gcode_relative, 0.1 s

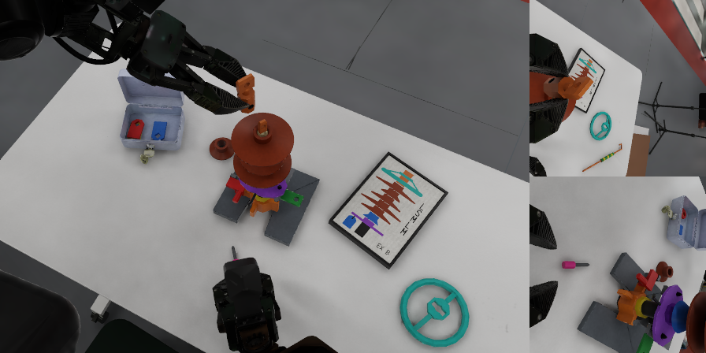R 355 -53 60, 52 47 -71, 67 -74 0, 39. L 527 30 346, 27 -77 -57, -95 -32 -1, 24. Camera 157 -213 954, 40 22 -89, 49 -87 0

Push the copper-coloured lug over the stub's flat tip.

T1 G91 G1 X0.0 Y0.0 Z0.0 A0.0 B0.0 C0.0 S38.4
T2 G91 G1 X-1.4 Y-7.0 Z-1.3 A0.0 B0.0 C0.0 S11.2
